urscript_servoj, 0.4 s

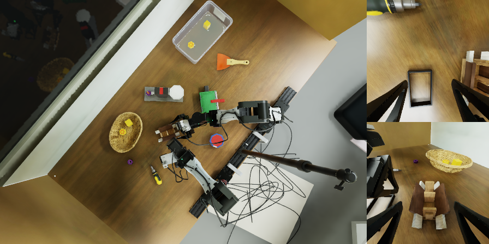R joints 42 125 59 43 -17 -8, 368 157 74, 45 81 -37, 87 -48 1, 87. L joints -7 89 45 -33 -15 -67, 293 261 54, 25 22 -94, 87 -48 12, 75. Camera 314 157 1424, 4 -5 -100, -77 -64 0
servoj([0.7291, 2.1750, 1.0375, 0.7533, -0.2957, -0.1337]) # right
rq_move(15) # right
servoj([-0.1193, 1.5609, 0.7893, -0.5725, -0.2613, -1.1662]) # left
rq_move(48) # left

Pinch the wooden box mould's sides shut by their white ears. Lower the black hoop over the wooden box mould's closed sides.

servoj([0.7253, 2.1823, 1.0058, 0.7763, -0.2726, -0.1322]) # right
rq_move(13) # right
rq_move(45) # left
